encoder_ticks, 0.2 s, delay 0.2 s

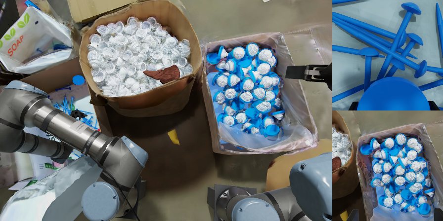R joints -72 -52 -113 -78 82 16, 367 -291 856, 47 0 -88, 0 -100 0, 88. L joints -22 -170 -103 4 90 74, 312 638 22, 0 0 -100, -12 -99 0, 78. Camera 107 8 1310, 29 8 -95, 10 -99 -5
1229,1451,766,1161,2979,2228,88,1793,112,875,2090,3074,2894,78

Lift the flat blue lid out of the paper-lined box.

1229,1451,766,1161,2979,2228,88,1778,288,744,2044,3074,2879,60
